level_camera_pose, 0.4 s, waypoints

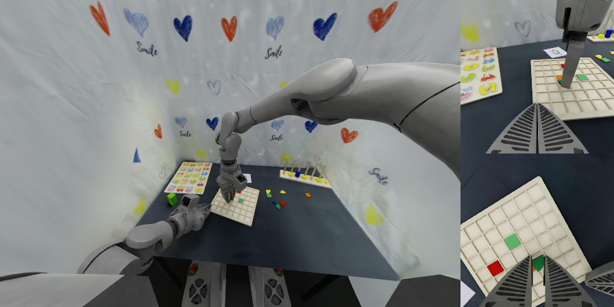R -6 552 429, 0 100 0, -78 0 -62, 21. L -105 556 391, 35 58 74, 90 1 -43, 0. Base. Camera 582, 0 54 84, 100 0 0
R498638357500600500422500438021 L474639348535558574590501457000 B500500500

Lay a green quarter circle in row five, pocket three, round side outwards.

R499639357500600500423500436018 L474639348535558574590500457000
